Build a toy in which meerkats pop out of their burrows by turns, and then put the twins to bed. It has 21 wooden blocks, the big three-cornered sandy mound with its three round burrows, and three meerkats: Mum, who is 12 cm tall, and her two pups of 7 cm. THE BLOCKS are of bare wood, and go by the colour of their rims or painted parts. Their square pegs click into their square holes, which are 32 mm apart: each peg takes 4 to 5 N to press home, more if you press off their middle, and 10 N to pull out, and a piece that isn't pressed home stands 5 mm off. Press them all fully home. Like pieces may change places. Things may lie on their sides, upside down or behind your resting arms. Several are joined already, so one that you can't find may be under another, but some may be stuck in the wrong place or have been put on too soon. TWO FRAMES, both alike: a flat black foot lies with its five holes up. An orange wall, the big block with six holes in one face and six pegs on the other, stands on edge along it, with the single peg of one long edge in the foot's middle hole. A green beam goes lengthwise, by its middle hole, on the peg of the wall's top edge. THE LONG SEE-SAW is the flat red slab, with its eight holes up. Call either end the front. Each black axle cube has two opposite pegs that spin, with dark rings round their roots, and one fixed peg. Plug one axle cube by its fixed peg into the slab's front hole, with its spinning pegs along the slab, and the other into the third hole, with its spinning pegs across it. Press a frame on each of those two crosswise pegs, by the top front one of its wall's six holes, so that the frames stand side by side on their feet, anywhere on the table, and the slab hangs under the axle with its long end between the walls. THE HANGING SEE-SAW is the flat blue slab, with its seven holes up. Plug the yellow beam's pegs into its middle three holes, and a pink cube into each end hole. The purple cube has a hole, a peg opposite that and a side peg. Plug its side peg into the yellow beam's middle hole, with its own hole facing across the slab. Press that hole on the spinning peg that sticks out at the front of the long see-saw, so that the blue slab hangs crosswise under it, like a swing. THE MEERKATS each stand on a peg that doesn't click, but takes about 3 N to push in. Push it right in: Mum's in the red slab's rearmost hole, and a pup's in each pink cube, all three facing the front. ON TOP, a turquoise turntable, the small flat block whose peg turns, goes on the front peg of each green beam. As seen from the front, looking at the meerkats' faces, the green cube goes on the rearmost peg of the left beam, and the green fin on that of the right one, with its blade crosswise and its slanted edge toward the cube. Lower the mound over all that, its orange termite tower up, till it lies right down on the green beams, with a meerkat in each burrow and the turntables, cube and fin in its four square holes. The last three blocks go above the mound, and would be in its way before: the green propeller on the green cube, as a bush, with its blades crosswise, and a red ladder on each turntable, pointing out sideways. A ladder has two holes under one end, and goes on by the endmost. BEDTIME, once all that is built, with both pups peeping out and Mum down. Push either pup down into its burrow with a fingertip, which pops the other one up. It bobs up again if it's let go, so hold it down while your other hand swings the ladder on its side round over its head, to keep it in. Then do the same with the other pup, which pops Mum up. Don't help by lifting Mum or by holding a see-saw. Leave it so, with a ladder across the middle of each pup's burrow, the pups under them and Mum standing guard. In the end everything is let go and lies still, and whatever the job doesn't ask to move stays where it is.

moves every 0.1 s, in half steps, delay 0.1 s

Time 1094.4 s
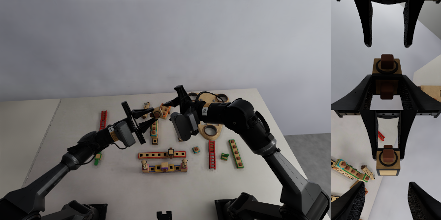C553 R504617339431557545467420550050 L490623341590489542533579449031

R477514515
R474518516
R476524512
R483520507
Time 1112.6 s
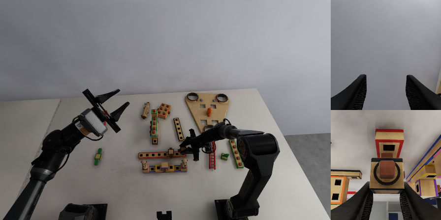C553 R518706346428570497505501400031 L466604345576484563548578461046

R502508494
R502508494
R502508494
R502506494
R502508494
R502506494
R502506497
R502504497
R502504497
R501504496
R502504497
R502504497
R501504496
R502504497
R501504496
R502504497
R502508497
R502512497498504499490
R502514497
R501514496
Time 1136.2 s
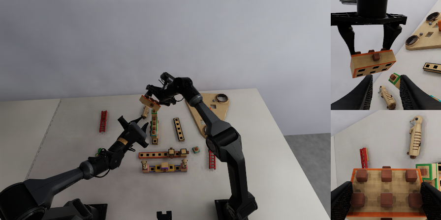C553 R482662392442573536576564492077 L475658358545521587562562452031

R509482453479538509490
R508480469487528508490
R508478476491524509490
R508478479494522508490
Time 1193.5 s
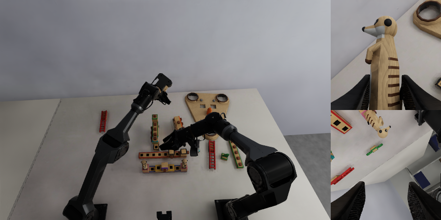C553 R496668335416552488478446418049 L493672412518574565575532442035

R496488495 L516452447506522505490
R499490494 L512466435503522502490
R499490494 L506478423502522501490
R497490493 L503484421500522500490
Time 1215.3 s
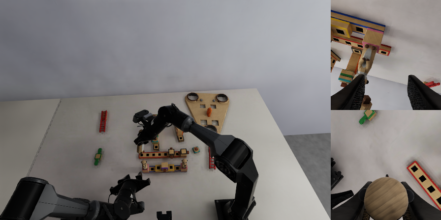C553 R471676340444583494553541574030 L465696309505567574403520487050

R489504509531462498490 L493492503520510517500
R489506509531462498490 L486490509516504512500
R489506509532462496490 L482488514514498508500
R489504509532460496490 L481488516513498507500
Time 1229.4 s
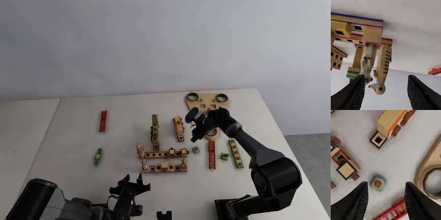C553 R539686357479594526566493575042 L464695309505560580401514496050

R569512507502526501500
R583516505500530500500
R561510504502522501500
R560508502502522501500
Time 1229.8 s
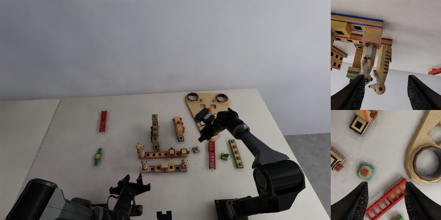C553 R548689357483595527574495567042 L464695309505560580401514496050

R568512497502526501500
R581516494500530500500
R560510496502524501500
R559510490502524501500
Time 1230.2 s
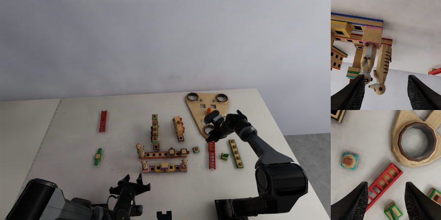C553 R560693356487595527583496555042 L464695309505560580401514496050

R567514486502526501500
R578518480500532500500
R557510486502524501500
R554510482502524501500
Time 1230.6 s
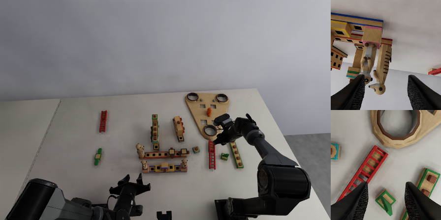C553 R570697352490596526590497543042 L464695309505560580401514496050

R562514476500528500500
R572520468500532500500
R569520466500532500500
R559516469501528498500
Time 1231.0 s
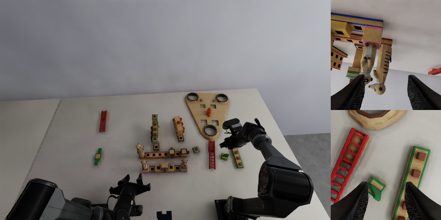C553 R580700347494597525596499529042 L464695309505560580401514496050

R549512473501524498500
R541510478503520500500
R534506483503516500500
R525508493503512500500
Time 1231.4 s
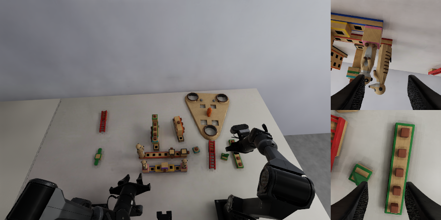C553 R587704342496597524599500516042 L464695309505560580401514496050

R514510501504508498500
R509512504504504498500
R509516504
R509518501500504500500
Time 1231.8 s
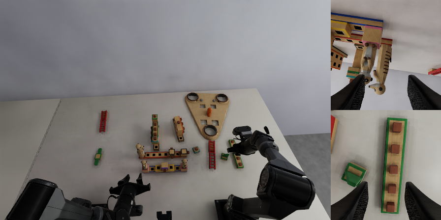C553 R589705341498597526599499512042 L464695309505560580401514496050

R509518501
R507516500
R506510502
R506504502
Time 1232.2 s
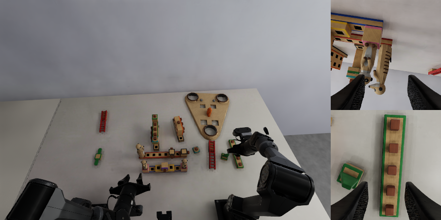C553 R590708341498597525599499511042 L464695309505560580401514496050

R503502502
R503502502
R503502502
R503502502
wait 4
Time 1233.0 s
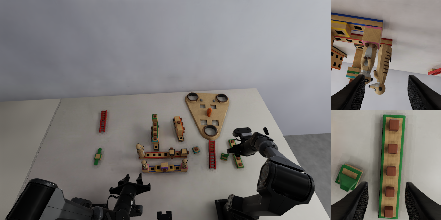C553 R590708341498597525599499511042 L464695309505560580401514496050

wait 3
R502498501500504500500
R503498502
R506498505501506498500
R508498506502508497500
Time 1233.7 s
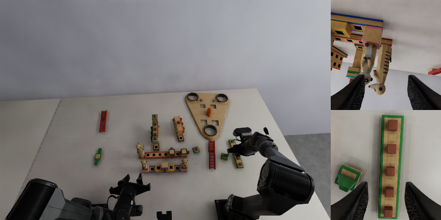C553 R590709341498597526599499510042 L464695309505560580401514496050

R508498506502506497500
R504498505
hold
hold
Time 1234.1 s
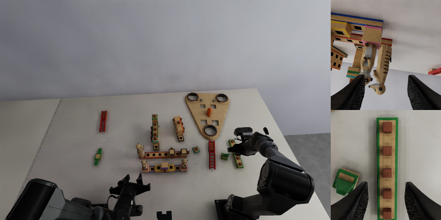C553 R591708342500596527600499506042 L464695309505560580401514496050

R500508503
R501516506
R499528509
R499534509
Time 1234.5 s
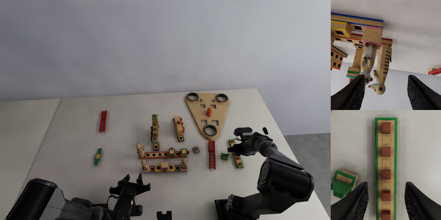C553 R591710343500596527600498506042 L464695309505560580401514496050

R498524506
R497522508
R496522509
R496524509
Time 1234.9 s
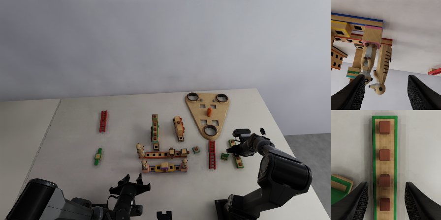C553 R592714343501596526600498505042 L464695309505560580401514496050

R495518506
R496514505
R495514504
R494516505
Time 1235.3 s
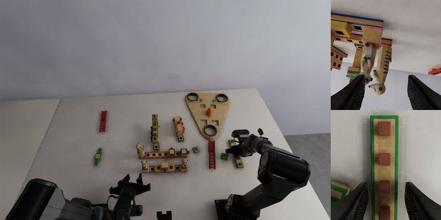C553 R592718344501596526600498506042 L464695309505560580401514496050

R494516505
R496514505
R496508505
R496504502
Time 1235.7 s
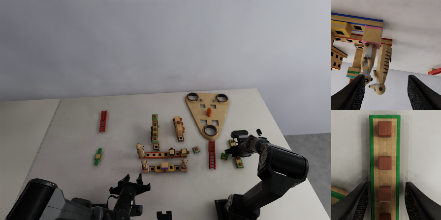C553 R592720345501596526600498506042 L464695309505560580401514496050

R496502502
R496500499
R496500499
R496500499
R496500502
R496500502
R497500500
R496498502
R496498502
R497498500
R497498500
R497498500500498500460
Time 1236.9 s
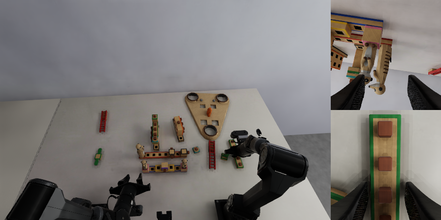C553 R592721345501596526600498506042 L464695309505560580401514496050

R496498502500498500460
R497498500500500500470
R497500500500500500470
R497500500500500500470
R496498502
R494498501
R496498502
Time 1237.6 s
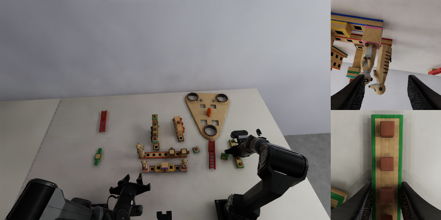C553 R592721345501596526600498506031 L464695309505560580401514496050

R497500500
hold
R497490500 L502478511494496498500
R496480502 L503454520488492496500
R495454506 L502418528481490492500
